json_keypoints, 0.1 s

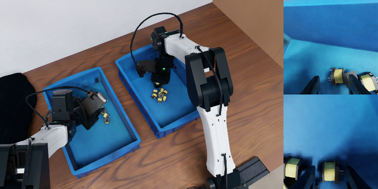R 456 -302 31, 8 14 -99, 82 -58 -1, 30. L 449 -43 52, 40 -68 -62, -92 -29 -28, 32. Camera -16 12 834, 47 -24 -85, -46 -89 0
{"right": {"points": [445.8, -318.0, 149.4, 435.2, -287.0, 31.2, 476.3, -316.1, 30.6]}, "left": {"points": [401.5, 39.2, 126.1, 425.2, -50.0, 45.1, 473.0, -35.0, 59.4]}}

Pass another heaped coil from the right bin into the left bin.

{"right": {"points": [445.7, -317.8, 149.6, 435.8, -287.4, 31.4, 475.5, -315.5, 30.9]}, "left": {"points": [401.6, 39.1, 126.3, 424.5, -50.2, 45.0, 473.9, -34.8, 59.7]}}
